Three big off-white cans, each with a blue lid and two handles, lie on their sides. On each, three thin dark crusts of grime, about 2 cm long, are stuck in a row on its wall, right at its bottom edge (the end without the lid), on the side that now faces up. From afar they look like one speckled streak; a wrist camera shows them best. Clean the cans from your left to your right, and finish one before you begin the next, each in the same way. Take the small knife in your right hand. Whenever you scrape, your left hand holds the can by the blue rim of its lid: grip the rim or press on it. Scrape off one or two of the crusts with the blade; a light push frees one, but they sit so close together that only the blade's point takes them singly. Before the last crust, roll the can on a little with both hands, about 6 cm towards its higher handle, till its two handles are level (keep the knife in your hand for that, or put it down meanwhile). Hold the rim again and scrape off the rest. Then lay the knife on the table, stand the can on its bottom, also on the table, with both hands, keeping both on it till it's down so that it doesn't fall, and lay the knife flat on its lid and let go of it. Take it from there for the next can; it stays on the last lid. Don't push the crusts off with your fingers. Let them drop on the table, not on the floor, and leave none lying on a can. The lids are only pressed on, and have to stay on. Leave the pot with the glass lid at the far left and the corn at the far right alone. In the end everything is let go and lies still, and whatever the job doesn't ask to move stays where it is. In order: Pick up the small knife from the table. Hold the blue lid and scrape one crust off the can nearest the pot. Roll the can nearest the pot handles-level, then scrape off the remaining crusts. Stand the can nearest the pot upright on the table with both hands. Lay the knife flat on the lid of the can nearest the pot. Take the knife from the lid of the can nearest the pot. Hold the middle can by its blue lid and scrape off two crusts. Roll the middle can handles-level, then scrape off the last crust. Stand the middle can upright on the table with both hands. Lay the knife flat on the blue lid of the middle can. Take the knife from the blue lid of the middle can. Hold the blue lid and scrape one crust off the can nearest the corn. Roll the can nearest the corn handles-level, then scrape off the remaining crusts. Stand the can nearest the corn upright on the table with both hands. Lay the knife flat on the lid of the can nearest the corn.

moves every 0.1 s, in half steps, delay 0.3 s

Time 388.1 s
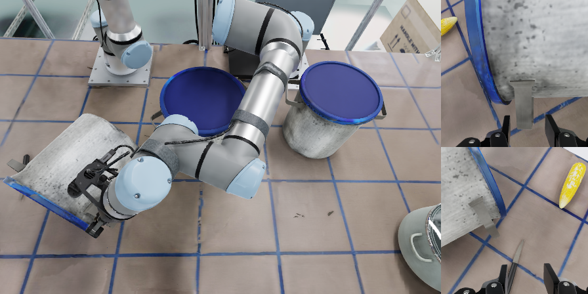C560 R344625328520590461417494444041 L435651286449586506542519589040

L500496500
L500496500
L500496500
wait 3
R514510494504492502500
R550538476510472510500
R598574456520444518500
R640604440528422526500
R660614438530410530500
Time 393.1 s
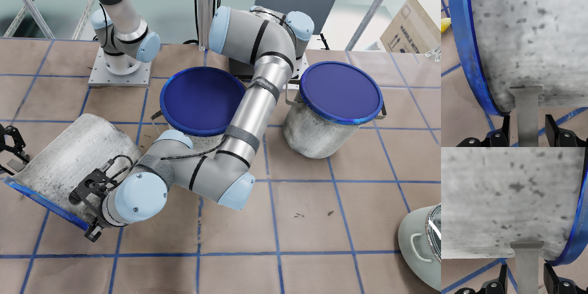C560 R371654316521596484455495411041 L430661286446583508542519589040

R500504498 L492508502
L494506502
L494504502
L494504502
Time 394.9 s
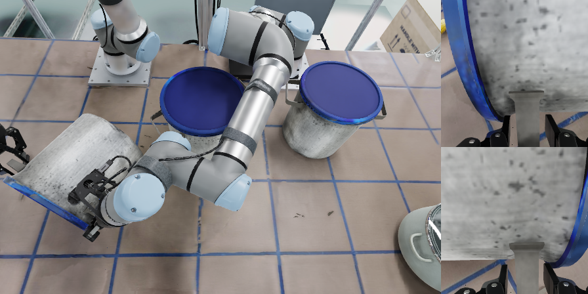C560 R371655316522596484455495411033 L428663287445583508543519588036

R506474492490502504477 L506466486490502504479
R510454486482502508477 L510444476482502506479
R516432476470504512490 L514420462470502512490
R522418468462504516490 L518404452462502514490
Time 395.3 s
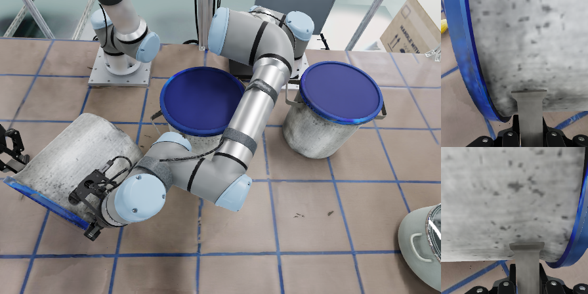C560 R371655316522596484455496411023 L428663287445583508542519588021

R526416464458504518490 L520398446458502518490
R528416460454504520490 L522398442454502520490
R528422458454504520490 L522402442452504520490
R528426458452502522490 L524408442452504520490
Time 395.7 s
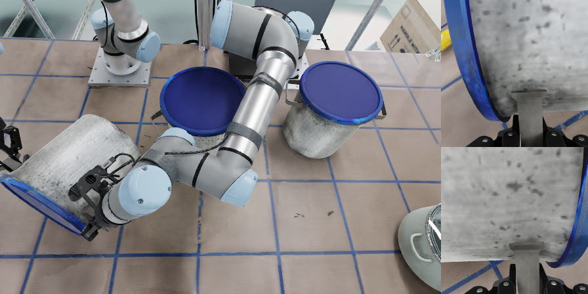C560 R373648314518595474454485413023 L429656283442581501542530586021

R526438462456502520490 L522420448456502518490
R524448464460502518490 L520432452460502518490
R522458468462502516490 L518442458462502516490
R516470476472502512490 L514456468472502512490
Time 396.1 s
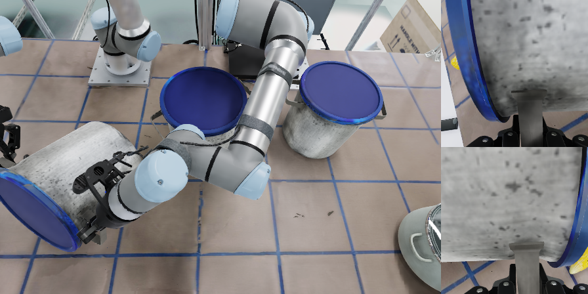C560 R376639309510590457455465418023 L432645276435575487540548578021

R516474476472502512490 L514460468472502512490
R516476476472502514490 L514462468472502514490
R516476476472502514490 L514464468472500514490
R518478472468502516490 L516464466468500516490
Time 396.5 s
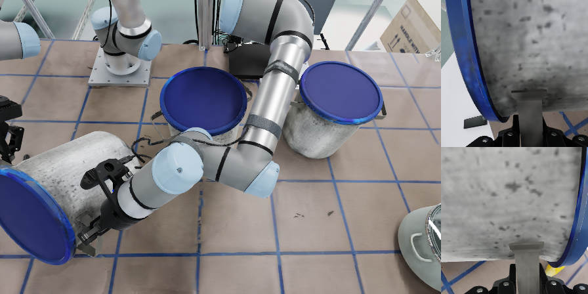C560 R378635305504582444457451424023 L434639271430568477537562569021

R520482468466502518490 L518466462466500516490
R518486472470500516490 L518470466468500514490
R520488470466500516490 L518474464466500516490
R520492468464500518490 L518480462464502518490
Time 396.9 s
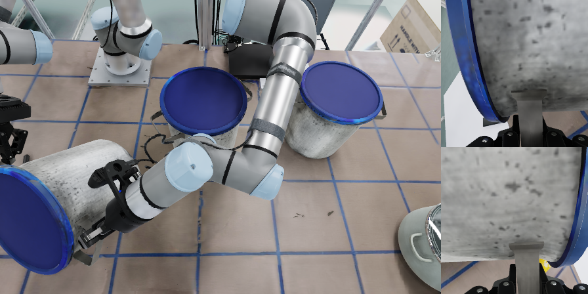C560 R380632302499576435460440431023 L435636268427561470534571562021

R518492474470500514490 L516484468470502516490
R520494470468502516490 L518486466468502516490
R522494468466502518490 L520486464466500518490
R518496474472502516490 L516490470472500514490
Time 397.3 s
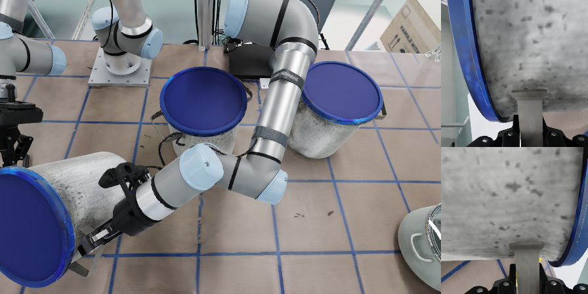C560 R382631298495566425464429440023 L437633263423551462529581551021

R518496472468502518490 L518492468468500518490
R520498470466500518490 L520492466466500518490
R518498474470500516490 L516492472472500516490
R520500474468500516490 L518496470468500518490
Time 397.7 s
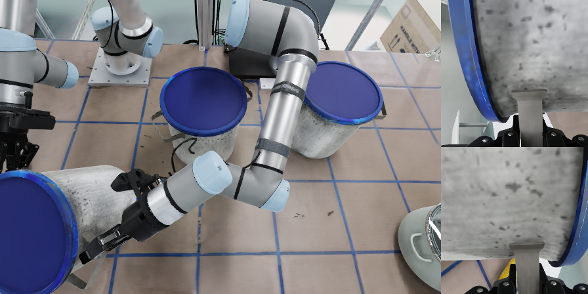C560 R385631294490555417469419450023 L439632259420540457523589540021

R522504472466500518490 L520500470466500518490
R524506484470500516490 L524504480470500518490
R528510494474500516490 L528506490474500516490
R530510510480500510490 L528508508482500510490
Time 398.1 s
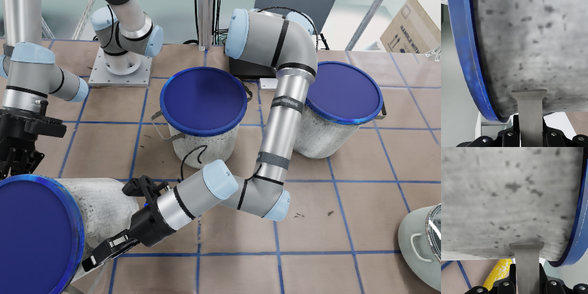C560 R387632291487544411475412460023 L441632256417529452517594529021

R530510522488500508490 L528508520488500506490
R524508526492500504490 L524506524492500504490
R524506530 L524506528
R524504534 L524502532
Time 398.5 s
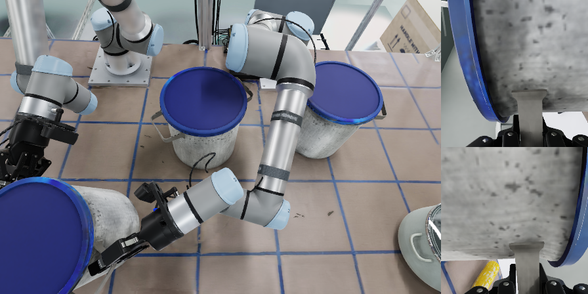C560 R390633290484533407481407470023 L444634254416518450510598518021

R520504530 L520500528
R522504532 L522502530
R522506534 L522504532
R520506530 L520504528
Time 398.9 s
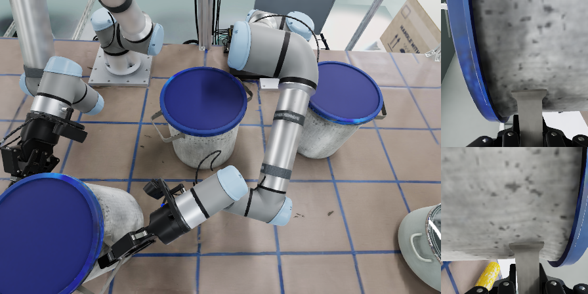C560 R392635293484531406482406472023 L447636258415516449509598516021

R522510532 L520506530
R522510532 L520508530
R520510530 L518506526
R520512530 L518508526
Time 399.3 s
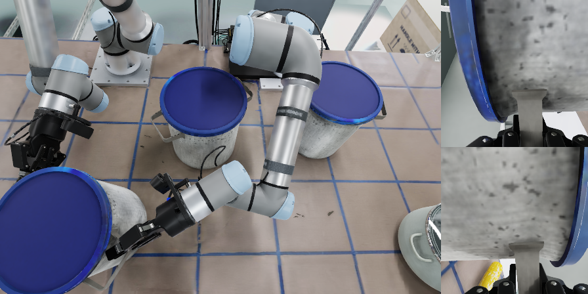C560 R395636297484531406482406472023 L450637261415516449509598516021

R520512528 L518510524
R518514526 L518510524
R516512522 L514510518
R514514520 L512510516
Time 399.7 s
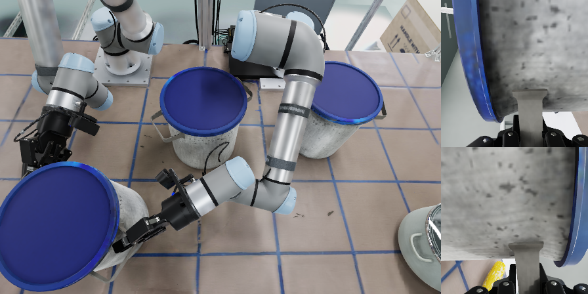C560 R397637300484531406482406472024 L452638265415516449509598516021

R512514518 L512510514
R512514516 L510510514
R512516516 L510510512
R510516514 L510510512
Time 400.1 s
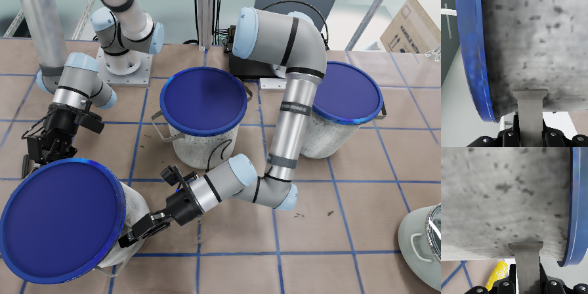C560 R399639303484530406482406473024 L454640267415516449509598516020

R508512512 L508508510
R508512512 L506508508
R508510510 L506508506
R508510510 L506508506
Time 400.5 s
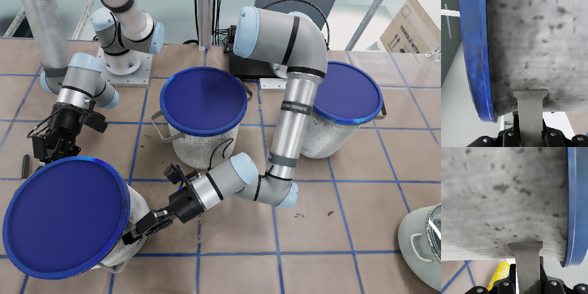C560 R400641304484530406482405473024 L455641269415516449509598516020

R506510508 L506506506
R506510508 L504506506
R506508508 L504506504
R506508508 L504506504
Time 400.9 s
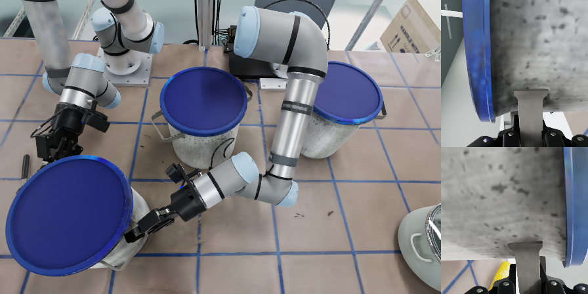C560 R400642305484530406482405473024 L455642270415516449509598515020

R506506506 L504506504
R506506506 L504506502
R506506506 L504506502
R506504506 L504506502
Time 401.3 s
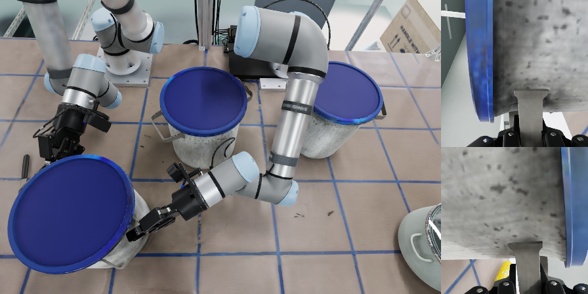C560 R401643306484530406482406472023 L456643271415516449509598515020

R504504506 L504506502
R504504506 L504506502
R504504506 L504506502
R504504506 L504506502
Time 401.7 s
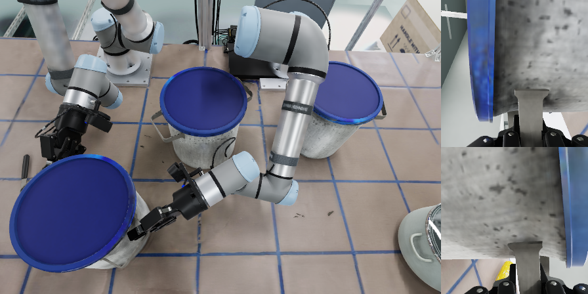C560 R401644307484530406482406472023 L456644272415516449509598515020

R506504506 L504506502
R506504504 L504506502
R504504504 L504506500
R504502504 L502506500
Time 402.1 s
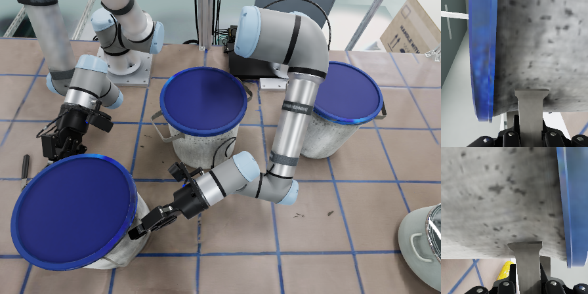C560 R402644307484530406482406472023 L457644272415515449509598515020

R504502502 L502506498
R504502502 L502506498
L502506498
L502506498
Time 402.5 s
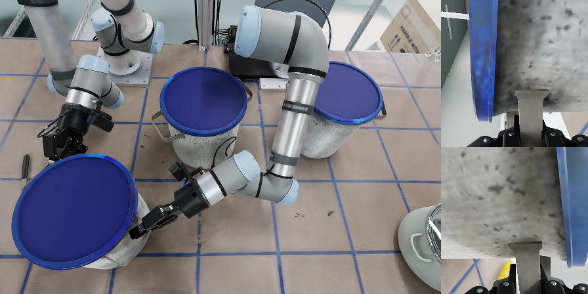C560 R402645308484530406482405473023 L457644273415515449509599515020

L502506498
L502506498
R504500502500500500518 L502506498502500498517
R504500502500500500518 L502506498502500498517
R504500504500500500518 L502504498502500498517
R504498504500500500518 L504504498502500500517
R504496512500500500510 L510502504502500500517
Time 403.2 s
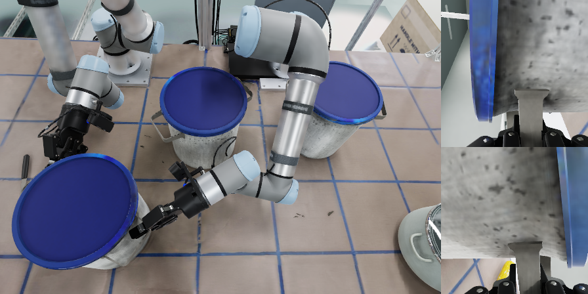C560 R402645308484530406482405473023 L457644273415515449509599515020

R504492520 L518496508
R504488528 L524494512
R506486534 L530490516
R506486536 L532490518
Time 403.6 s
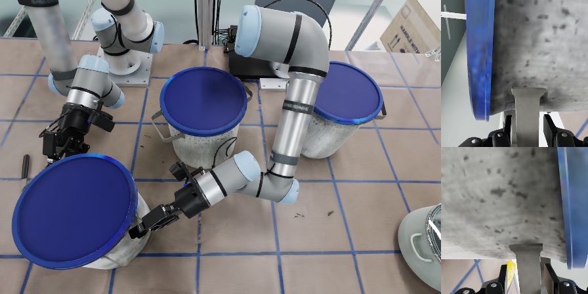C560 R402645308484530406482406472041 L457645273415516450509598516037

R506486538 L534490518
R506486538 L536490520
R506484538 L536488520
R502482536502500498500 L532488518
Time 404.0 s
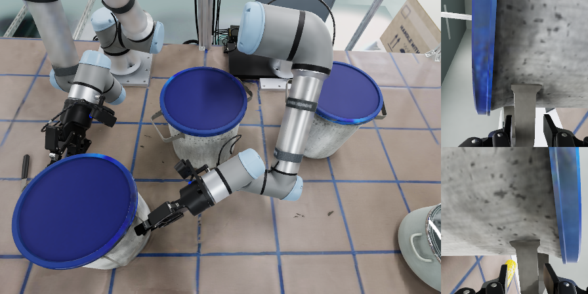C560 R403644312484531406482406472041 L460645275415516450509598516037

R496482534 L530486518
R490480530504502496500 L524484516
R486480526506502494500 L520484514
R486482520504502494500 L514484510
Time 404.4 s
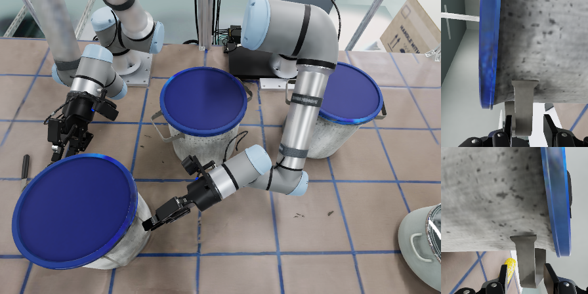C560 R404642316484531406482406472041 L464644277415516450509598516037

R486484518506502494500 L512484510
R486484516504502496500 L510486508
R484484516504502496500 L510486508
R488488512 L508488506
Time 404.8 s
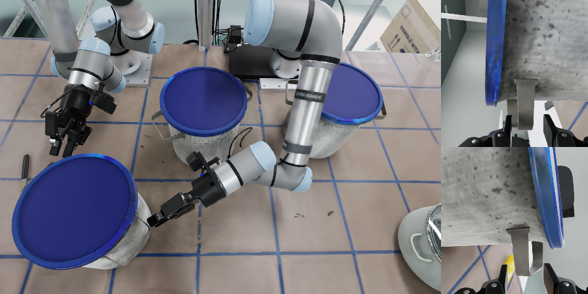C560 R403640320484533407480407471041 L467643279415516450509598516037

R488488512504502496500 L508488506
R488488510 L506490504
R490488510504502496500 L506490504
R490488510 L506490504
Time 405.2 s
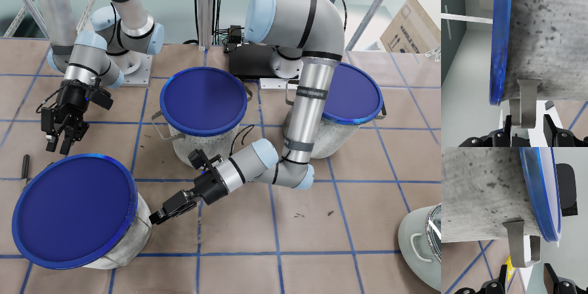C560 R401638321484535408478407469041 L468641280415516450509598516037

R490490510 L506490504
R490492508502502496500 L506490504
R492492508 L504490504
R492492506502502498500 L504492502
